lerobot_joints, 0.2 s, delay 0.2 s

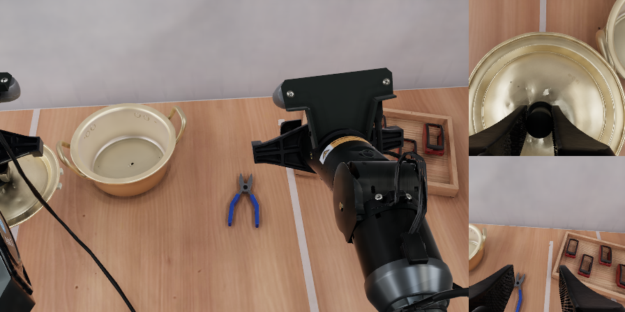R joints -3 50 -38 5 28 -6, 278 -137 231, 83 6 -55, 8 -100 1, 45. L joints 23 88 -65 -4 58 22, 299 283 137, 24 5 -97, 8 -100 -3, 24. Camera -133 -22 713, 61 -3 -79, -5 -100 0
{"right_j1.pos": -3.4, "right_j2.pos": 49.9, "right_j3.pos": -37.7, "right_j4.pos": 4.7, "right_j5.pos": 27.8, "right_j6.pos": -6.2, "right_grip.pos": 45, "left_j1.pos": 23.0, "left_j2.pos": 87.8, "left_j3.pos": -65.3, "left_j4.pos": -3.5, "left_j5.pos": 58.4, "left_j6.pos": 22.5, "left_grip.pos": 24}

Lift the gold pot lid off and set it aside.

{"right_j1.pos": -6.5, "right_j2.pos": 70.6, "right_j3.pos": -53.1, "right_j4.pos": -0.1, "right_j5.pos": 32.0, "right_j6.pos": 2.5, "right_grip.pos": 44, "left_j1.pos": 28.9, "left_j2.pos": 90.5, "left_j3.pos": -54.9, "left_j4.pos": -5.8, "left_j5.pos": 44.9, "left_j6.pos": 29.6, "left_grip.pos": 17}
